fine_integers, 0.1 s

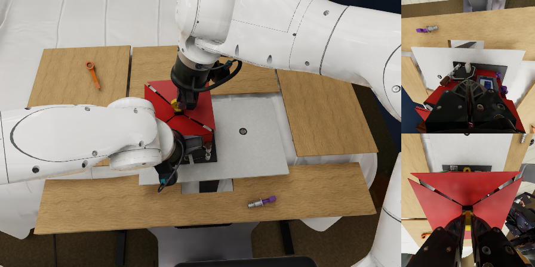R 430 75 219, -2 26 -97, -100 -4 1, 9. L 331 73 154, 27 -24 -93, -5 97 -26, 0. Camera 89 34 735, 44 -2 -90, -4 -100 0
42962,7513,21924,-21255,20474,2884,874,33148,7280,15419,-1177,28475,-3637,0

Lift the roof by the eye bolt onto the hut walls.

42974,7506,21923,-21264,20468,2872,0,33162,6806,15031,-1130,28465,-3651,0
